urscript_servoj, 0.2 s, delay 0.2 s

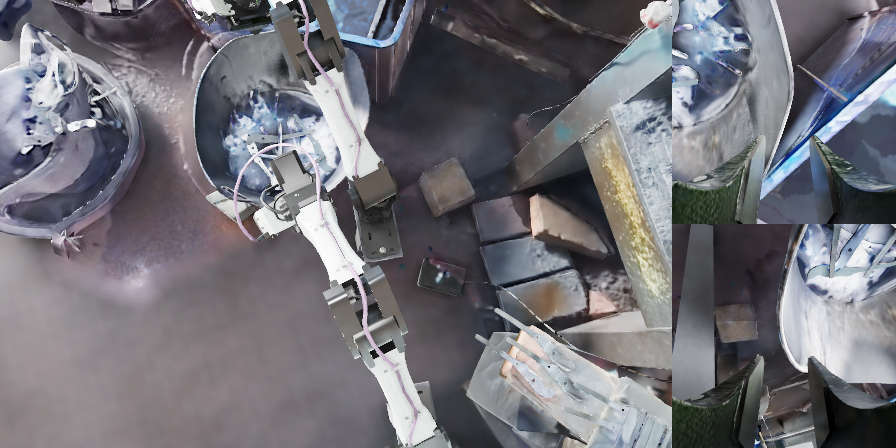R joints 106 145 112 -43 3 -94, -103 294 389, 0 24 -97, -34 91 23, 36. L joints 108 149 129 -66 -23 -88, -188 707 420, -39 -7 -92, -28 96 5, 36. Camera -121 0 1571, 3 19 -98, 98 -18 0
servoj([1.8514, 2.5391, 1.9531, -0.7506, 0.0603, -1.6475]) # right
rq_move(148) # right
servoj([1.8774, 2.6076, 2.2498, -1.1506, -0.4010, -1.5434]) # left
rq_move(149) # left

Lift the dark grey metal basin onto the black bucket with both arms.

servoj([1.8485, 2.5390, 1.9503, -0.7497, 0.0603, -1.6475]) # right
rq_move(150) # right
servoj([1.8770, 2.6169, 2.2474, -1.1468, -0.4041, -1.5474]) # left
rq_move(150) # left
